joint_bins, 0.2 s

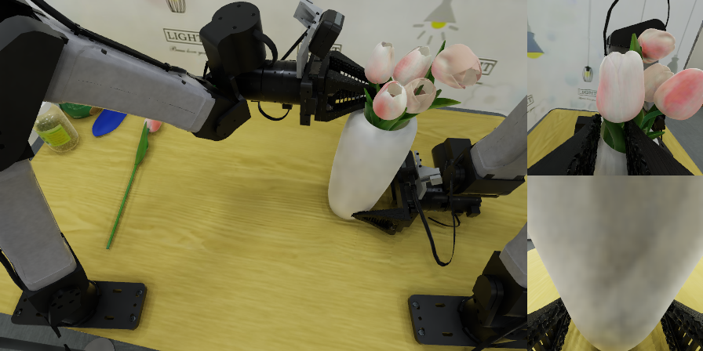R joints -2 114 25 3 -87 -85, 206 -148 39, 4 100 -7, 100 -4 0, 87. L joints -45 107 59 56 56 -14, 231 -123 259, -20 -98 8, -97 21 13, 26. Camera -90 -1 544, 55 5 -84, 5 -100 -3

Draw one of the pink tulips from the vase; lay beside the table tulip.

128 128 128 128 128 128 219 128 128 128 128 128 127 70
